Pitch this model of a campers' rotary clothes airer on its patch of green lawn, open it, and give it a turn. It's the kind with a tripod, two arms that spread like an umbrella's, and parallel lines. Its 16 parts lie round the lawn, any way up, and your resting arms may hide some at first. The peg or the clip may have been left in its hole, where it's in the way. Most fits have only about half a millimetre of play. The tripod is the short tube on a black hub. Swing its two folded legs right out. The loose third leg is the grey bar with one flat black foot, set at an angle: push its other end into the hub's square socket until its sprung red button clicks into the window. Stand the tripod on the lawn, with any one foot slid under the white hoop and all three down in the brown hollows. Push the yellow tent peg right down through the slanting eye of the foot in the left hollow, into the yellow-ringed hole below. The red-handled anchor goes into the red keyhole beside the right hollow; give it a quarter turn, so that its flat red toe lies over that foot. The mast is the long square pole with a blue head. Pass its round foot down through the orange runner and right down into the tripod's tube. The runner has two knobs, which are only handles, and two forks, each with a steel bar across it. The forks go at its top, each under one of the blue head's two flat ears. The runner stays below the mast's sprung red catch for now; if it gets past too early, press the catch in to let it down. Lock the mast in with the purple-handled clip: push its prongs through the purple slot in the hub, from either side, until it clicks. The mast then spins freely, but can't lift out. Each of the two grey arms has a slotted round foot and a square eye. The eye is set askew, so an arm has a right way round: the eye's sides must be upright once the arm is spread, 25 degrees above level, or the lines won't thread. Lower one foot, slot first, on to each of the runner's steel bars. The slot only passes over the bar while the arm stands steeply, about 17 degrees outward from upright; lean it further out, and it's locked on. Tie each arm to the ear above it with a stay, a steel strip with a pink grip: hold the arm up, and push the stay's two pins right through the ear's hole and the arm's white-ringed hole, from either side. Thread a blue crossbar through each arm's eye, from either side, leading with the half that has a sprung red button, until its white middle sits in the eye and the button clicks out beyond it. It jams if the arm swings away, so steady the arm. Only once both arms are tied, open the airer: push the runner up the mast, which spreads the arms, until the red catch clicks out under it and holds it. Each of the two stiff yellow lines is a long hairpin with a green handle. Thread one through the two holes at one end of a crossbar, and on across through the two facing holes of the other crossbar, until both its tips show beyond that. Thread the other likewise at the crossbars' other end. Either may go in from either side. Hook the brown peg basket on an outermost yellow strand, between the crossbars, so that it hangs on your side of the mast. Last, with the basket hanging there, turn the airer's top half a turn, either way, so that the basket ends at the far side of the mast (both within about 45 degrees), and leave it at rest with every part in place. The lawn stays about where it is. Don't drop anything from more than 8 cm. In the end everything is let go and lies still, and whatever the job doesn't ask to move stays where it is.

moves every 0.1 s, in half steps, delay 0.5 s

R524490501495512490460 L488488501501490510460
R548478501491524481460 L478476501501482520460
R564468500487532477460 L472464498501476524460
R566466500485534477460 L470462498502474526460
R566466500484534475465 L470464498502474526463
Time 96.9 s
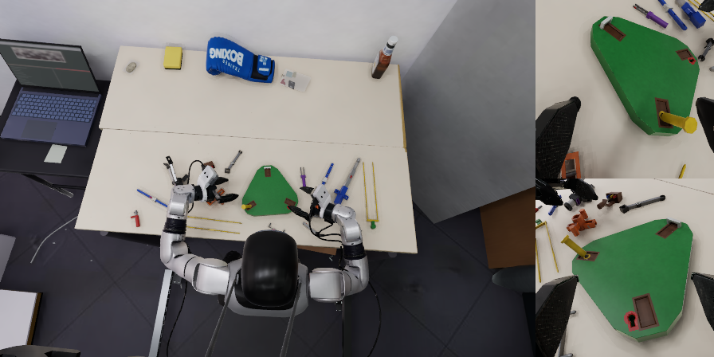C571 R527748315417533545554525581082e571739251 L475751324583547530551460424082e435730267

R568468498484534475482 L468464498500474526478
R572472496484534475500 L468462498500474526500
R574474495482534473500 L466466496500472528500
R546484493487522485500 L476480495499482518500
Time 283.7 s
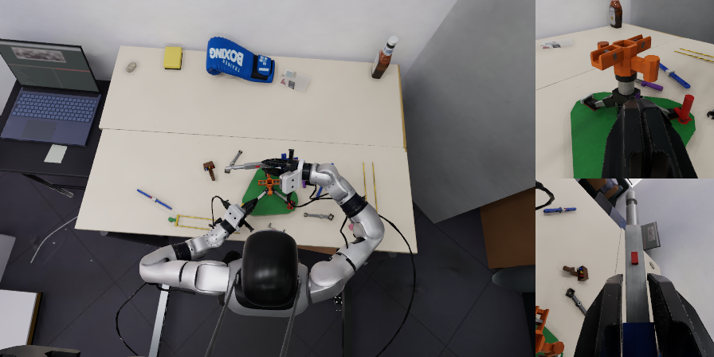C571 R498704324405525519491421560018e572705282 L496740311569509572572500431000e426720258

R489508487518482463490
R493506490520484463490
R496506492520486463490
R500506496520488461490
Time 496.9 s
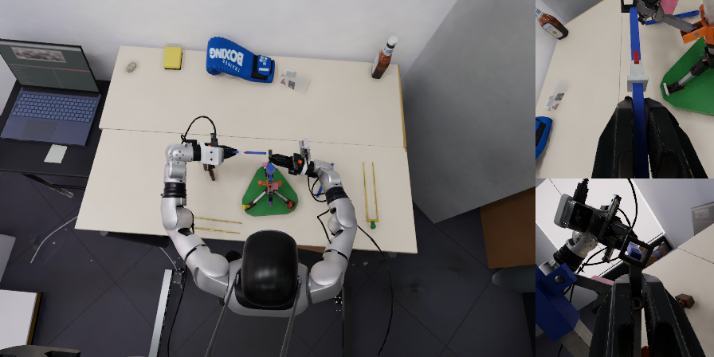C571 R505721340404477517502555584008e558718288 L480720343586545524497551414007e441710288

L502480504504498494494
L500480506504498494494
L500482506504498494494
L498482506504498494494
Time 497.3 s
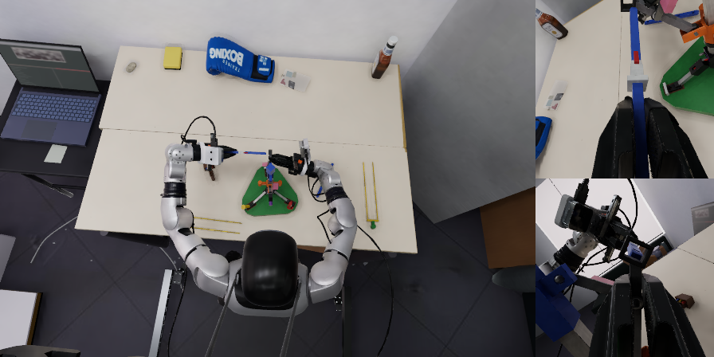C571 R505721340404477517502555584008e558718288 L480720343586545524497551414007e441710288

L500482506504498494494
L504478506504500494494
L508472507504500494494
L510476507504500494494
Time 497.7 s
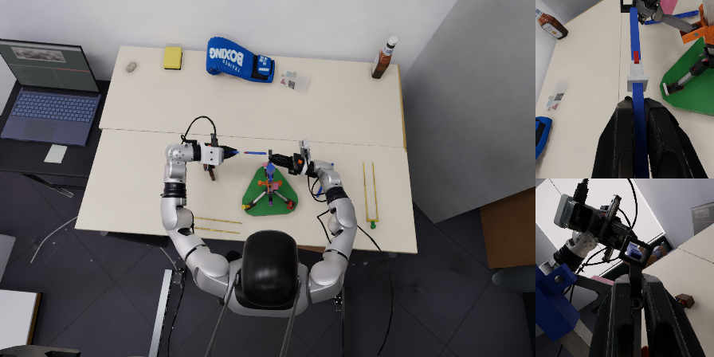C571 R505721340404477517502555584008e558718288 L480720343586545524497551414007e441710288

L508484505504498494494
L510488503504498496494
L512488503
L522486503
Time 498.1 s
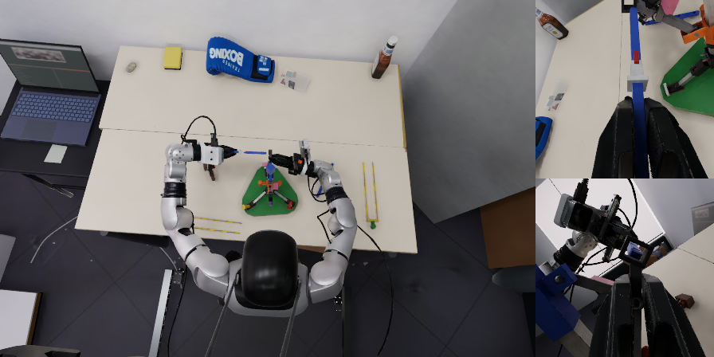C571 R505721340404477517502555584008e558718288 L480719343586545524497552414007e441710288

L534486502e496492498
L544488501e498492500
L546486501
L548486501
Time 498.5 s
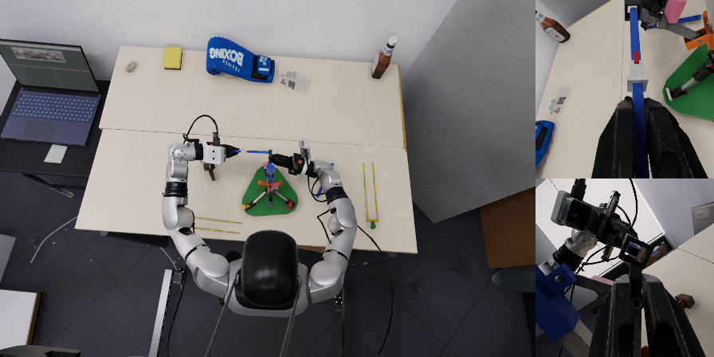C571 R505721340404477517502555584008e558718288 L482718343586544524497552415007e441710288

L548484501
L546484501
L540484502
L530484502502500498494
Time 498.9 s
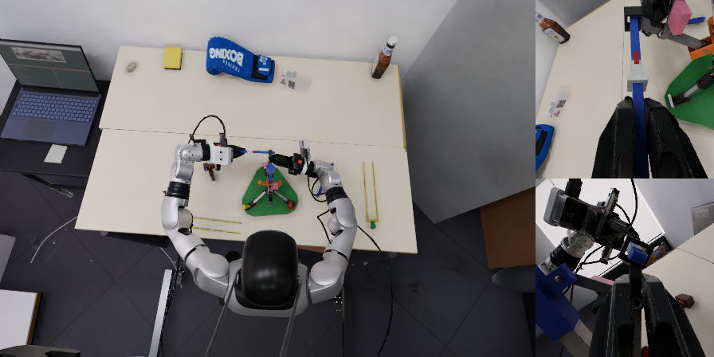C571 R505721340404477517502555584008e558718288 L488719343586545525498552415007e441710288

L526484502
L522484501
L522486501
L522486501
